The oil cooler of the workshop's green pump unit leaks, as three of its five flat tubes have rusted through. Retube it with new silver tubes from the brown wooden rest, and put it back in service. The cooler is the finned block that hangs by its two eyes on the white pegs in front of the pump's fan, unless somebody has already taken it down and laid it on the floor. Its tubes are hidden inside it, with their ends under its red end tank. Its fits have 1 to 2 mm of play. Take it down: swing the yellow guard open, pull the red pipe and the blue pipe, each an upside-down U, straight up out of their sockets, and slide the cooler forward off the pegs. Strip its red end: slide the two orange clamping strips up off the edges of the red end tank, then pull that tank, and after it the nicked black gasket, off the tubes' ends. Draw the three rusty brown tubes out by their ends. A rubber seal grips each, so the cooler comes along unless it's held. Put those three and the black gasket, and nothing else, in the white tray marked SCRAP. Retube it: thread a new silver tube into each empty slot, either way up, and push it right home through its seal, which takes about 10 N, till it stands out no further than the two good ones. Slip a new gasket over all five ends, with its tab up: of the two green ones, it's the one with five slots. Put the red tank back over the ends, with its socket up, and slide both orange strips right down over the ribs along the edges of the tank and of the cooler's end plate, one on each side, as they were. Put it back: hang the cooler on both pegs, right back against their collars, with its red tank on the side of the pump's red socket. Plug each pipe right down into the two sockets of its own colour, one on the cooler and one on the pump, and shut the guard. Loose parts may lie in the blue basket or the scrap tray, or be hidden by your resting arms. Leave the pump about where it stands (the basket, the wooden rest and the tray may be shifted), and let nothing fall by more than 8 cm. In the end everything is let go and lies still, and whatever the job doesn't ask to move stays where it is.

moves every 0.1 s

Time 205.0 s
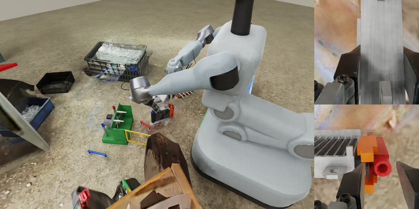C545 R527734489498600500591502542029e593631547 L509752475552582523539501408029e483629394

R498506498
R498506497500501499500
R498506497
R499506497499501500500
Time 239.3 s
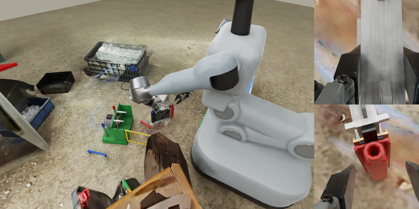C545 R537740487437575479477507597045e627619552 L509752475553582523539501408029e483629394

R505514501502493503500
R504513500502493503500
R503510500501495502500
R501509500501497501500
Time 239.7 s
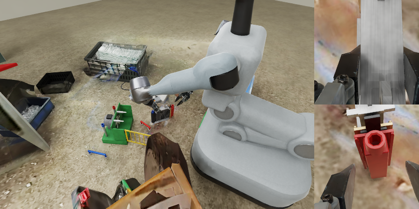C545 R538744487436573476469504595045e626621552 L509752475553582523539501408029e483629394

R498507499
R498507498500498501500
R499507499
R500507500500498500500
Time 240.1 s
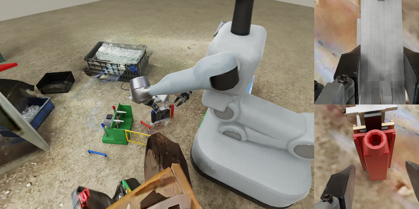C545 R537746487436572474467504594045e624623551 L509752475553582523539501408029e483629394

R499506499
R498506499501499501500
R498505498
R500506499500498500500
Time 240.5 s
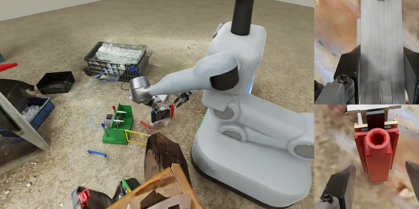C545 R536748486435572474465503594045e623624551 L509752475553582523539501408029e483629394

R499505500
R498505500501499501500
R497504499
R499506499500498500500
